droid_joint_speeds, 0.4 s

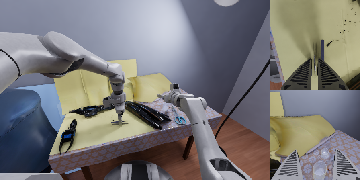R joints -68 0 1 -102 1 -54 1, 517 -222 126, 91 3 -42, 2 -100 -3, 119. L joints -19 10 139 -63 117 -35 50, 333 126 18, 0 0 -100, 99 10 0, 18. Base. Camera -241 24 571, 89 0 -46, 0 -100 0

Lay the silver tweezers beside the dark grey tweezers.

[0.00, 0.00, 0.00, 0.00, 0.00, 0.00, 0.00, 0.01, -0.19, 0.04, 0.00, -0.15, -0.02, -0.04, 0.07, 0.76, 0.000, 0.000, 0.000]
